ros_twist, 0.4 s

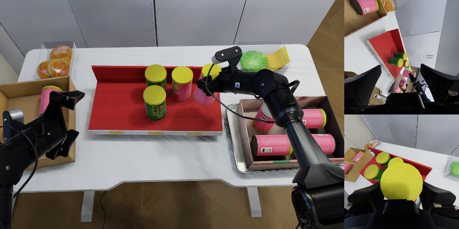R 456 -105 220, 55 48 -68, 49 -85 -20, 68. L 278 228 322, 77 -25 -58, 53 -27 81, 99. Camera -7 1 846, 48 1 -88, 1 -100 0

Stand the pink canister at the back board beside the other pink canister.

right_twist: {linear: {x: 0.063, y: -0.027, z: -0.083}, angular: {x: -0.27, y: -0.22, z: 0.23}}
right_gripper: {position: 0.063}
left_twist: {linear: {x: 0.000, y: -0.001, z: 0.001}, angular: {x: 0.00, y: 0.00, z: 0.01}}
left_gripper: {position: 0.099}
